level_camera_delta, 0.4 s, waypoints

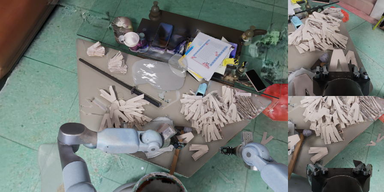R 439 1210 251, 0 97 25, 100 0 -3, 92. L 223 1281 325, 63 75 22, 43 -10 -90, 60. Camera 1409, 0 91 42, 100 0 0

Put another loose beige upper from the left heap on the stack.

R500500500500500500501 L579547471505521500482
